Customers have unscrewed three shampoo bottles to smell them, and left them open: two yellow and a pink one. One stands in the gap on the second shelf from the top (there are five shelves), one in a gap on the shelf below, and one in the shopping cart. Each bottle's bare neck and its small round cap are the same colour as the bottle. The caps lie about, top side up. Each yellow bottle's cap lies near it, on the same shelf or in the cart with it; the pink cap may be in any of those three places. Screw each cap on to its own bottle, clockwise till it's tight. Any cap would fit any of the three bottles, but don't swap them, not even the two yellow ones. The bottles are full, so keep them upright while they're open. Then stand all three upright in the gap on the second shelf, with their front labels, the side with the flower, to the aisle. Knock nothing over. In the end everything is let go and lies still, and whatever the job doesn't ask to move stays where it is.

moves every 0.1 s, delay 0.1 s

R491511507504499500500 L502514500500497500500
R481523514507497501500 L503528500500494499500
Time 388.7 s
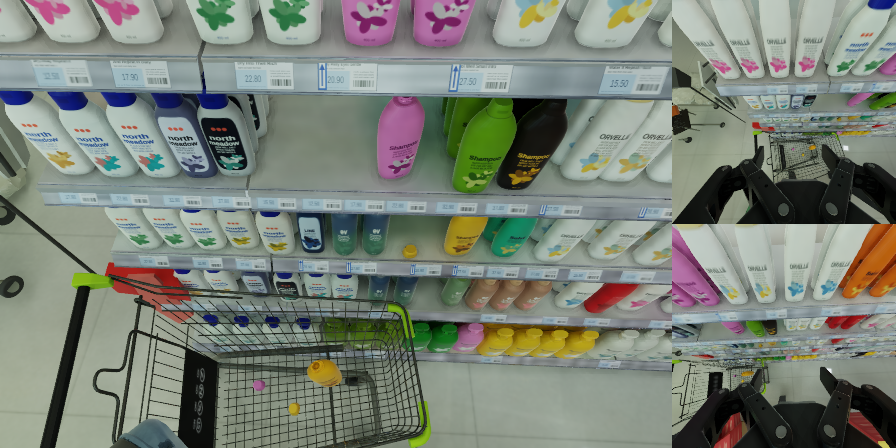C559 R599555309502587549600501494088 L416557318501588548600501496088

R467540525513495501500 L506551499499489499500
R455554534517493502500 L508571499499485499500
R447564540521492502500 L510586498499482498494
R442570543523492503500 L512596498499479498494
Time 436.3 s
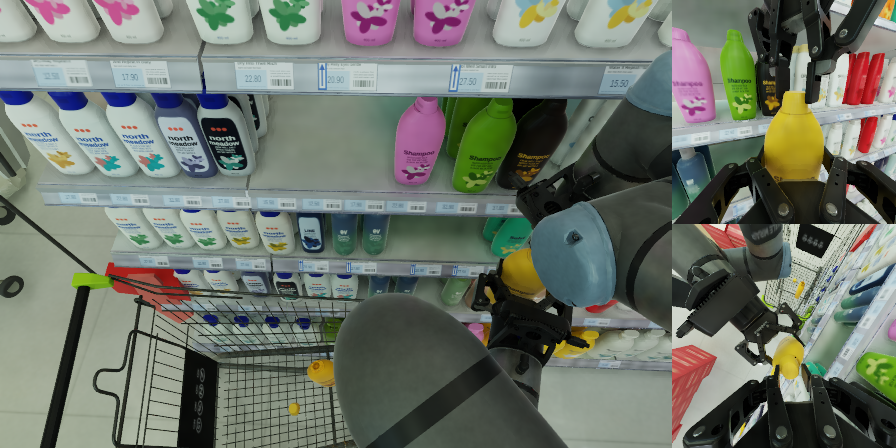C559 R577641326500600500453500588037 L579662331537517591593498463079

R501504499499500500463
R501505499499519500467
R500504499499539500469
R500504499499557500469
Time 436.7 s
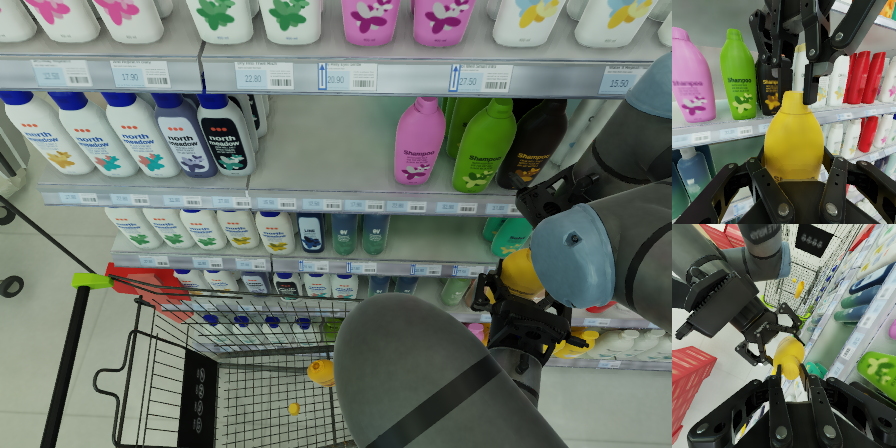C559 R577642326500600500457500590031 L579662331537517591593498463079

R500503498499569500469 L501498500
R500502498499576500490 L501498500
R501501498499579500490 L501498499
R501501498499573500490 L501498499
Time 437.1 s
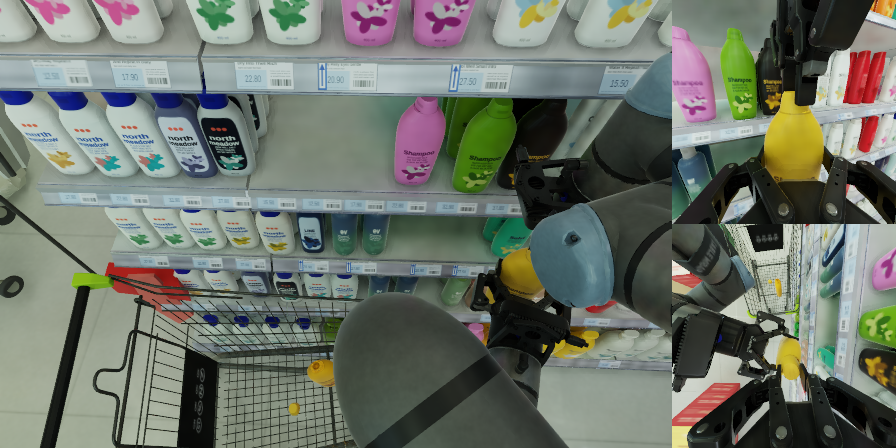C559 R577642326500600500501500600031 L579662331536517591593498463079

R501501498499582500490 L501498499
R501501498499587500490 L501498499
R501501498499582500490 L501499499
R501500499499572500490
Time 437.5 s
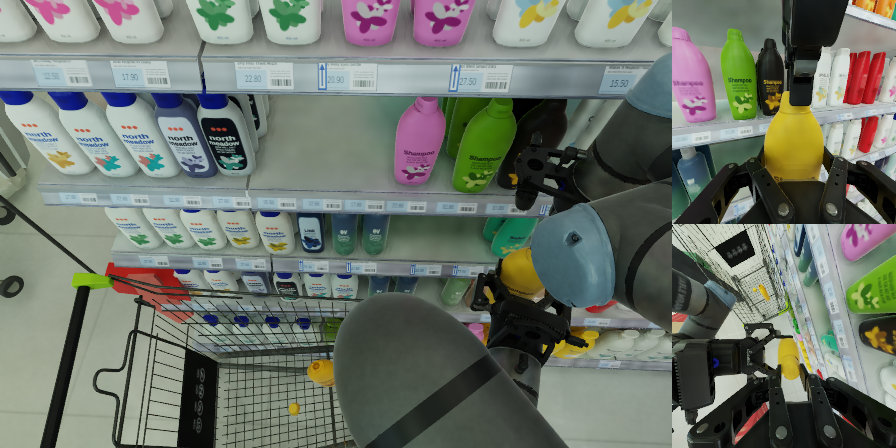C559 R577642326500600500534500594031 L579662331537517591593498463079

R501500499499561500490
R501500499500551499490
R500500500500500500490
R500500500500500500490
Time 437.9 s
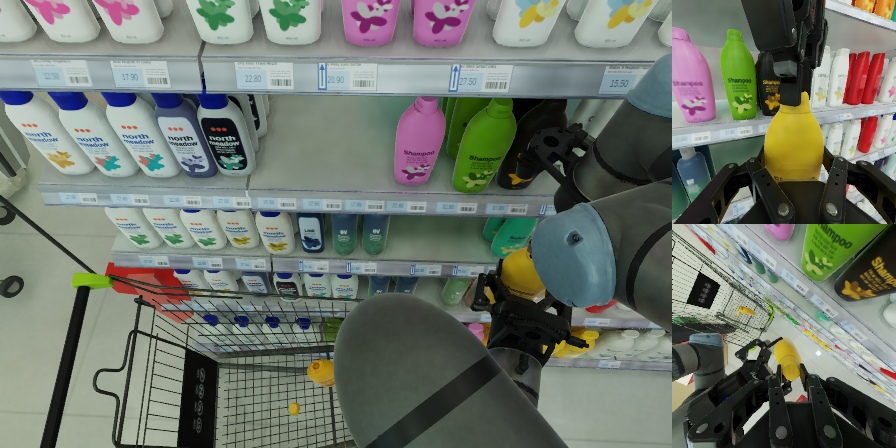C559 R577642326499600500583501556032 L579662331537517591593498463079

R500500500500491500490
R500500500500493500490
R500500500500496500490
hold
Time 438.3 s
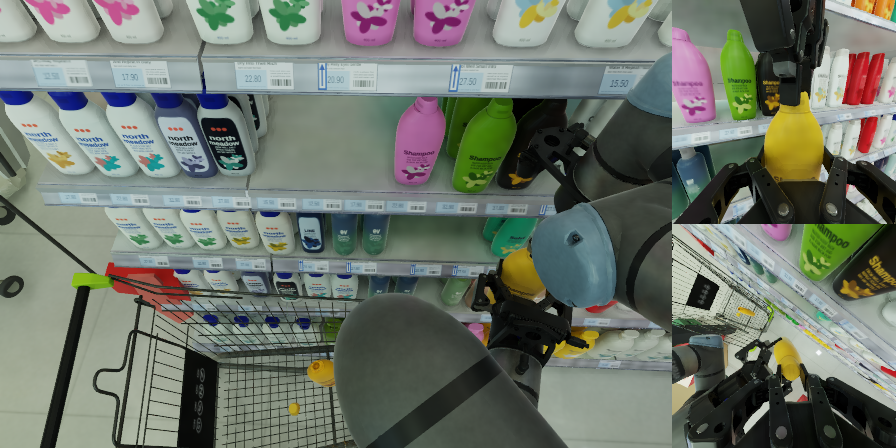C559 R577642326499600500581501558031 L579662330537517591593498463079

hold
hold
R500500500500508500490
R500500499500516500490
R500500499500516500490
